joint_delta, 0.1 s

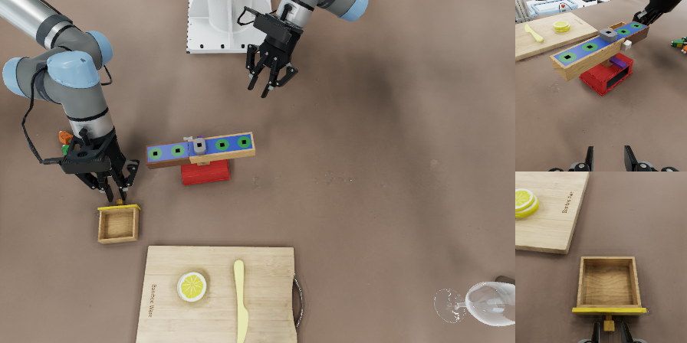R joints 35 -68 88 -57 86 63, 570 -275 37, 50 2 -87, 5 -100 0, 27. L joints -6 -110 -103 -133 -62 -41, 317 64 88, 54 -42 -73, -61 -79 0, 38. Camera 848 10 803, -39 5 -92, 5 100 4

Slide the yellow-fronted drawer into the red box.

R499504489508499501499 L500500500500500500499
